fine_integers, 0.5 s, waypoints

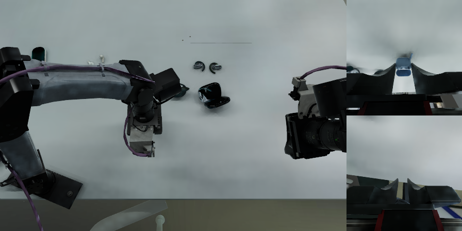R 287 -206 139, 35 21 -91, 49 -87 -1, 27. L 286 198 33, -1 2 -100, -39 92 2, 46. Camera 4 2 706, 42 16 -89, 35 -94 -1
28734,-20594,13948,-28711,-7542,-6040,2742,28635,19840,3331,6248,-30714,-293,4558

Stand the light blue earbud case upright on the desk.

28735,-20575,13977,-28723,-7538,-6056,2828,28569,19871,3444,6242,-30715,-294,7162
